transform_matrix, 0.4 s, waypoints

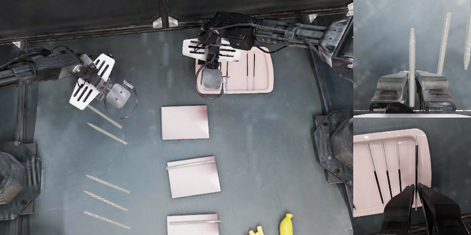R 274 -102 38, 5 7 -100, 18 98 8, 2. L 213 195 39, 7 -8 -99, -80 59 -11, 7. Camera -184 14 937, 32 -2 -95, -10 -100 -1
right matrix: -0.983 0.179 0.049 0.274 0.182 0.981 0.070 -0.102 -0.036 0.078 -0.996 0.038; gripper: 0.002
left matrix: -0.594 -0.802 0.068 0.213 -0.804 0.588 -0.085 0.195 0.028 -0.105 -0.994 0.039; gripper: 0.007

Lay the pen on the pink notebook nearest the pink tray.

right matrix: -0.939 -0.098 0.329 0.235 0.056 0.901 0.430 -0.080 -0.339 0.423 -0.841 0.141; gripper: 0.000
left matrix: -0.822 -0.475 0.314 0.163 -0.566 0.742 -0.359 0.137 -0.062 -0.473 -0.879 0.097; gripper: 0.000
